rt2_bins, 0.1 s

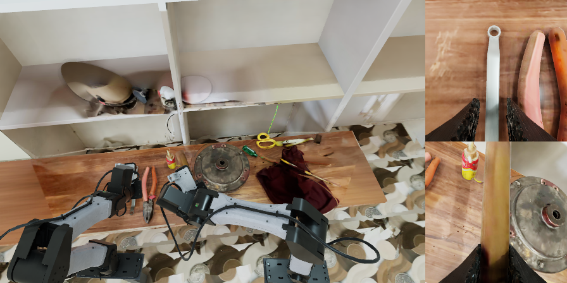R 227 39 153, 72 10 -69, 41 -86 30, 24. L 282 284 21, 59 6 -81, 11 -99 1, 29. Camera -128 -43 963, 55 2 -83, 4 -100 -1

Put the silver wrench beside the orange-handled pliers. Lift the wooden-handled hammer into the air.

0 128 128 128 128 127 128 255 128 128 131 128 128 128 175
